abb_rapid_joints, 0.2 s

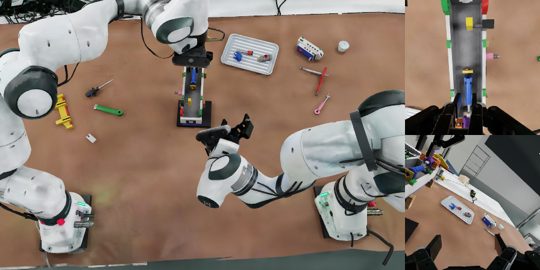R joints 121 13 -32 -132 -61 95 105, 251 -125 254, 91 -33 -25, -13 -79 60, 87. L joints -18 27 -41 -87 21 107 124, 437 20 301, 4 2 -100, 9 100 3, 22. Camera -271 20 1221, 43 -2 -90, -4 -100 0
T_ROB_R: MoveAbsJ [120.6,13.3,-32.3,-131.9,-61.2,95.2,105.3], vmax, fine, tool0;
T_ROB_R: g_MoveTo 87.2;
T_ROB_L: MoveAbsJ [-18.0,26.6,-41.4,-87.4,20.9,107.0,124.2], vmax, fine, tool0;
T_ROB_L: g_MoveTo 21.9;

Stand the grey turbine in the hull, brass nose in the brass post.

T_ROB_R: MoveAbsJ [119.1,5.9,-33.6,-136.5,-58.7,95.2,96.7], vmax, fine, tool0;
T_ROB_R: g_MoveTo 88.0;
T_ROB_L: MoveAbsJ [-18.2,27.2,-41.2,-86.8,21.0,106.8,124.3], vmax, fine, tool0;
T_ROB_L: g_MoveTo 22.6;
